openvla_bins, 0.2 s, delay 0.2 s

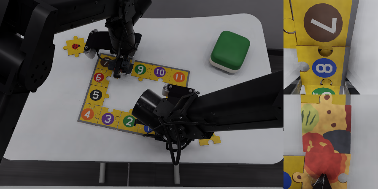R 70 89 728, 2 14 99, 98 21 -4, 0. L -38 -85 802, 6 43 90, 22 -88 41, 50. Camera 711, 2 -42 -91

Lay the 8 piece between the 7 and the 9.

128 128 128 128 127 127 0 128 128 128 128 128 128 115
